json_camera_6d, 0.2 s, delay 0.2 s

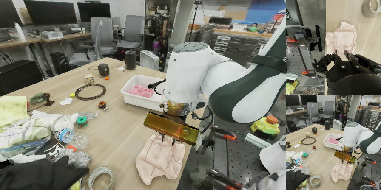R 96 170 481, -2 81 59, -88 -29 37, 36. Camera 545, 2 -81 -58
{"arm": {"position": [0.096, 0.170, 0.481], "rotation": [-0.472, 0.511, -0.719, -0.882, -0.289, 0.373], "gripper": 0.036}}

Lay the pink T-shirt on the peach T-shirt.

{"arm": {"position": [0.093, 0.150, 0.468], "rotation": [-0.458, 0.507, -0.730, -0.888, -0.287, 0.358], "gripper": 0.088}}
